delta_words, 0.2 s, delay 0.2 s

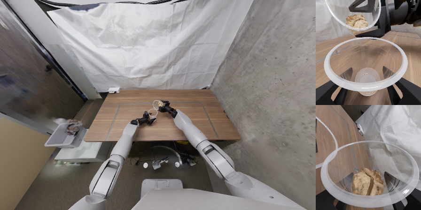R 29 684 614, -67 16 73, 26 -86 43, 76. L -46 771 517, 80 21 56, 57 0 -82, 76. Base. Camera 831, 0 75 66, 100 -1 0

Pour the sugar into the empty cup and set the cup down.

R right 2 up 3 away 1 tipaway 0 close 2 L right 0 tipaway 0 close 3 B500500500
